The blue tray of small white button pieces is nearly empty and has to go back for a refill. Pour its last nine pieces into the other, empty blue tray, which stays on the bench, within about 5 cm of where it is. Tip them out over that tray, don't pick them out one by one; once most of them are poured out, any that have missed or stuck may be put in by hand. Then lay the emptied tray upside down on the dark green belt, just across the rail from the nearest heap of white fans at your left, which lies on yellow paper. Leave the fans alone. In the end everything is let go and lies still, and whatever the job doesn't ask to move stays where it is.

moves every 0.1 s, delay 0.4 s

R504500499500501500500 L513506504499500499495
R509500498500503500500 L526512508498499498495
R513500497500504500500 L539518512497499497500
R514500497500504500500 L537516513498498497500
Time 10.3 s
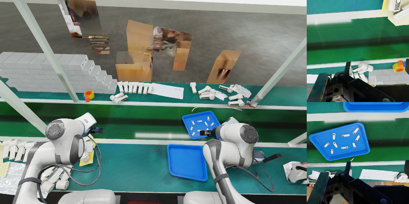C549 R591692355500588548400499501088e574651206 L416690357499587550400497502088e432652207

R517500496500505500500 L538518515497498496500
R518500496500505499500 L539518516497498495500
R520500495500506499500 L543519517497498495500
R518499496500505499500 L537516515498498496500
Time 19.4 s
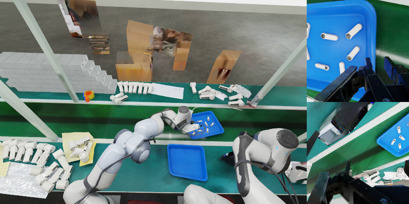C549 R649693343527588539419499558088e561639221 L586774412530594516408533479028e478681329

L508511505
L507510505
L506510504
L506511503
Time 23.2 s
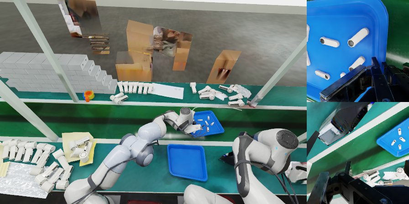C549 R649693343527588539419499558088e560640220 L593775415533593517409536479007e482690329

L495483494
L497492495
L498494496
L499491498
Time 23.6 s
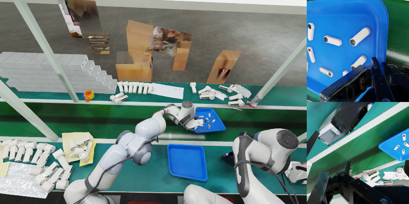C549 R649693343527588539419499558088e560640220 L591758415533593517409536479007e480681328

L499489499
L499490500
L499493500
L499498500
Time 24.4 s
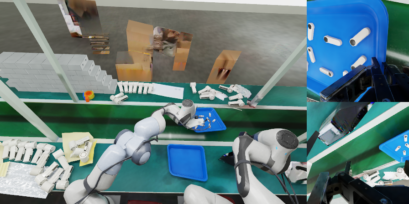C549 R649693343527588539419499558088e560640220 L591754413532593517409535479007e479677327

hold
hold
hold
hold
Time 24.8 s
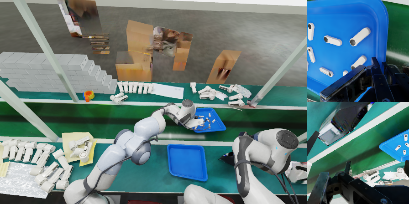C549 R649693343527588539419499558088e560640220 L590755413532593516409535479007e478676327

hold
L488500494500502499493
L475499486500504499493
L463498478500506500493
L464497477500506501493
L459495472500507501493
L458494469501508501493
L455495466501510501493
L463496471501509501493
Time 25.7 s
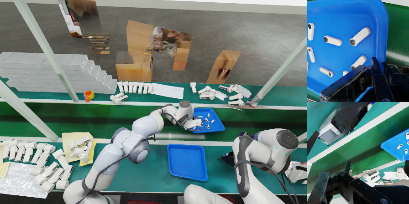C549 R649693343527588539419499558088e560640220 L584756411533593516409536480007e474669326

L461496471501509501493
L461495470501509500493
L458495469501509500493
L465495474501508500493
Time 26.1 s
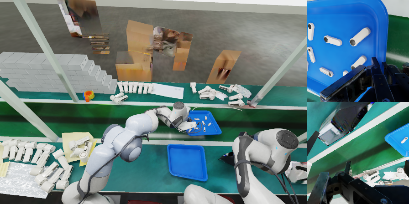C549 R649693343527588539419499558088e560640220 L575755405533593514408535484007e467659324

L463494474501508500493
L463493473501509500493
L460493470501509500493
L467493476502508500493
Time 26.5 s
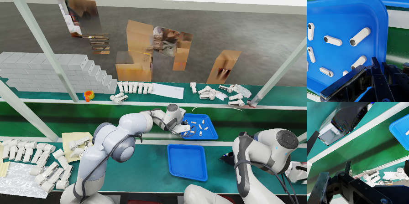C549 R649693343527588539419499558088e560640220 L565755398534593512407535489007e459650321

L466492475502508500493
L465491474502508500493
L461491472502509500493
L468491478502508500493
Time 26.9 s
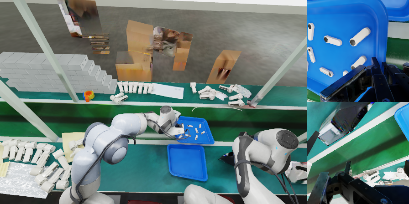C549 R649693343527588539419499558088e560640220 L553755391534594508406534495007e452643316

L466491477502508500493
L465490476502509500493
L462490474502509500493
L468490479503508501493
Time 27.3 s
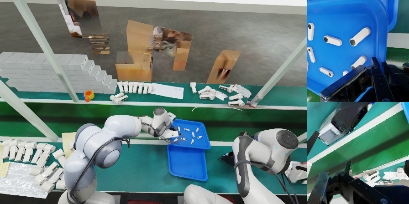C549 R649693343527588539419499558088e560640220 L543755384534594505406534500007e447637310

L466490478503508501493
L465489476502509501493
L462488473501510501493
L468489479501508502493
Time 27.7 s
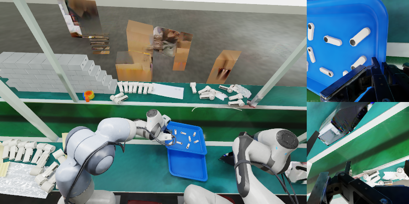C549 R649693343527588539419499558088e560640220 L533754377535594502406535505007e443632303

L467487478501508503493
L467487476501509502493
L464486472500510502493
L470487478501509502493
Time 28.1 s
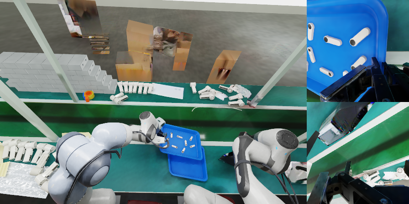C549 R649693343527588539419499558088e560640220 L522754370536593499407535510007e442628293

L469485477501508503493
L468484476500509503493
L465483472499509502493
L473484478500508502493
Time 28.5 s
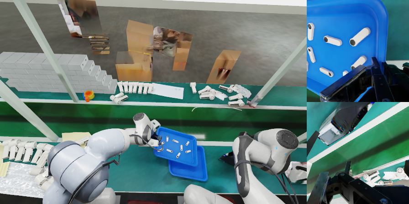C549 R649693343527588539419499558088e560640220 L513753363534594494407534514007e442626282

L474481475500507503493
L475479471499507504493
L473476466498508504493
L479478473499507503493
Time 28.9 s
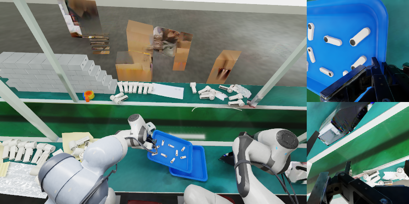C549 R649693343527588539419499558088e560640220 L502751356530595490407532518007e444625271

L483476475499505505493
L487473475498504508493
L492472476497502510493
L495471478496501511493
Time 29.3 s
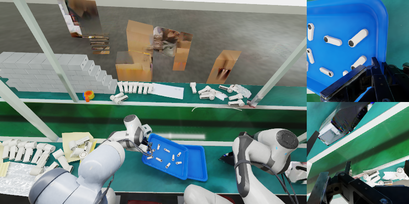C549 R649693343527588539419499558088e560640220 L495748348526595485406528520007e445626260

L499470483497499512493
L503469486497499512493
L506468489497499512493
L508468490496499512493
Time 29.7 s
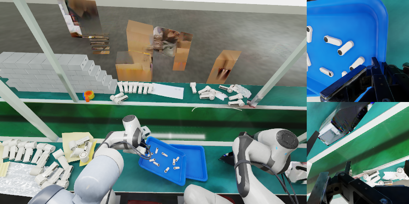C549 R649693343527588539419499558088e560640220 L492744341521596481405524520007e446627252

L509469492496498512493
L510469494496498512493
L511469496497498512493
L512470498496498511493
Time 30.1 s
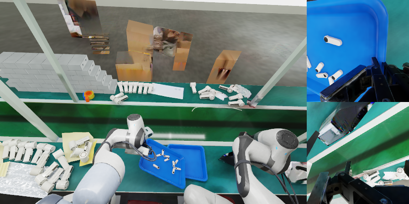C549 R649693343527588539419499558088e560640220 L492738336512596477402516515007e447629246

L513471500496498511493
L513472501496498511493
L515473503495497510493
L517474503494497510493
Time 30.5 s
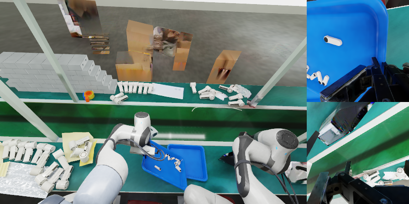C549 R649693343527588539419499558088e560640220 L495731331503596472401506509007e448629246

L518474504494497509493
L518475505493497509493
L519474506493496508493
L520474506493496508493
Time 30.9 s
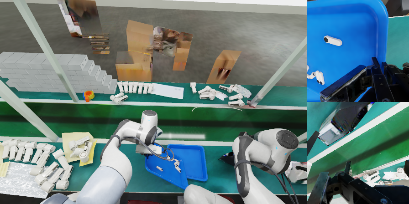C549 R649693343527588539419499558088e560640220 L498727329496595470400497505007e449629247

L522473506492495509493
L524472505492494509493
L527471505491493509493
L528471506491493509493
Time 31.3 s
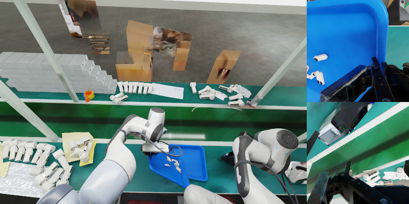C549 R649693343527588539419499558088e560640220 L503722327490593464401488498007e450628254

L529471508490492508493
L530471509490491508493
L530471511489490507493
L530471512489489507493
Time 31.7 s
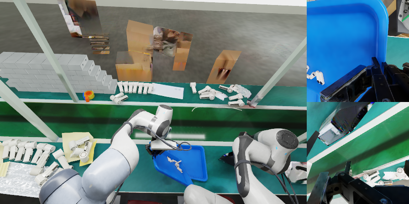C549 R649693343527588539419499558088e560640220 L510717325484589457403478490007e449626264

L530472513488489507493
L531474514488489507493
L532476515487488507493
L532478517487487507493
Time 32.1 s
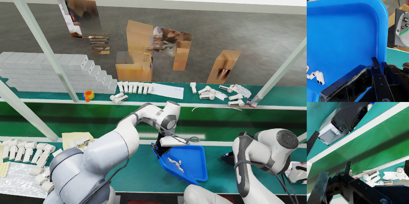C549 R649693343527588539419499558088e560640220 L517711324482584449407468480007e446627281

L531479521486485508493
L531480524486484508493
L531480527485482508493
L531480529483481507493
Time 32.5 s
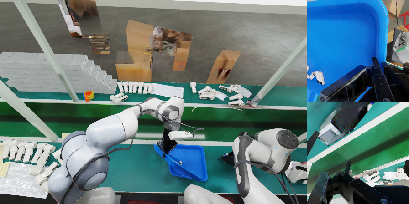C549 R649693343527588539419499558088e560640220 L526705325485576437413459471007e443631299

L529481532481481506493
L526482535480481505493
L522485538480482504493
L519487540479482503493
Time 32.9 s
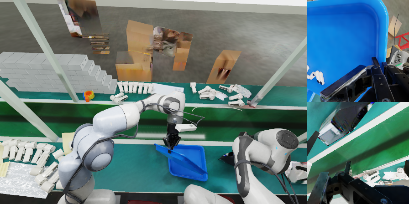C549 R649693343527588539419499558088e560640220 L533702330492567427424448461007e445639313

L514490539480483502493
L510493536481485501493
L506495531484488500493
L504495522489492500493
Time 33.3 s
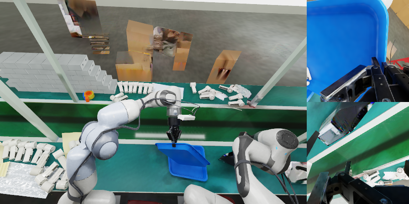C549 R649693343527588539419499558088e560640220 L539698338505554416435438457007e446647323

L501495518490494499493
L500494516491495499493
L500495516492494499493
L499496517492494499493
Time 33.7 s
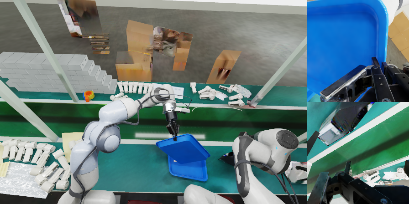C549 R649693343527588539419499558088e560640220 L541698347517541410442431457007e445653329

L499497517492494498493
L499498516492494498493
L500499515492495498493
L501500512493496499493
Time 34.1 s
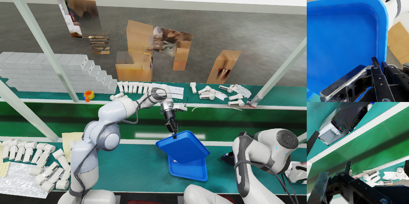C549 R649693343527588539419499558088e560640220 L541698349521537409444429458007e443655331

L502500508495497499493
L503499506496498499493
L504498505497499499493
L503498505497499499493
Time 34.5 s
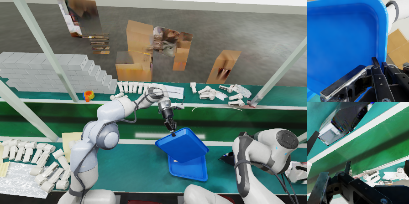C549 R649693343527588539419499558088e560640220 L539698352526532409445427459007e442656332

L503498505497499499493
L503498505
L502499505
L502498504
L501498502
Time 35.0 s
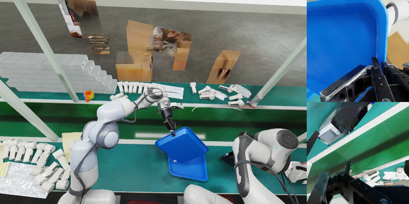C549 R649693343527588539419499558088e560640220 L540698353527530409445427460007e441657333

L501497500
L500498499
L499499498
L498500498
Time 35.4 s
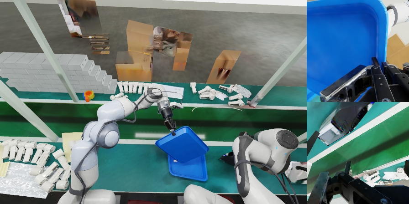C549 R649693343527588539419499558088e560640220 L540698354528528408445427460007e441658334

L498501499
L498501499
hold
hold
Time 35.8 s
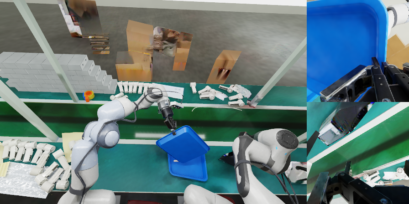C549 R649693343527588539419499558088e560640220 L541697354529528408445427461007e442659334

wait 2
L483484502504504502493
L466466505507508503493
L455462505510511505493
L451467504514512507493
L452475501516512508493
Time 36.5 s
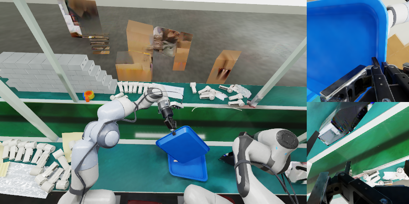C549 R649693343527588539419499558088e560640220 L540697354528527408444426461007e442659334

L452486496517512508493
L452494493517513507493
L454499492517513505493
L451503494516515504493
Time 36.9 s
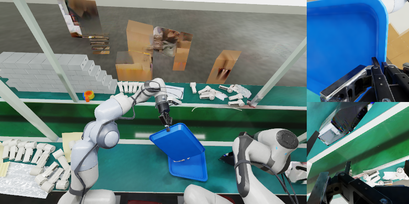C549 R649693343527588539419499558088e560640220 L526685355515535407443427464007e442656333

L448505497516517504493
L451507498513516504493
L450508501512517505493
L449509505512518505493
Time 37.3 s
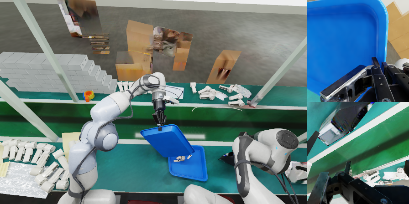C549 R649693343527588539419499558088e560640220 L514682353501547412443428461007e442652329

L453508506510517504493
L453507509510519505493
L451506512510521505493
L457505510508519505493
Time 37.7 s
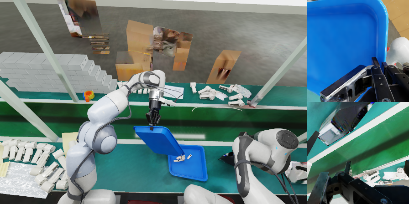C549 R649693343527588539419499558088e560640220 L501684354485556419440429462007e442648325

L457503513508520505493
L455503516508522506493
L460502514507520506493
L459500516507521507493
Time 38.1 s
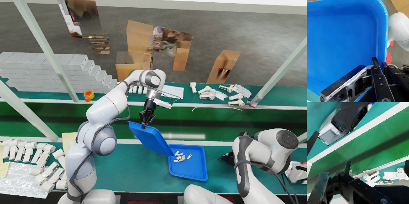C549 R649693343527588539419499558088e560640220 L490685358472561426438430466007e442646324

L456499519507522508493
L460499517507521507493
L459498521506521507493
L457498525507521508493
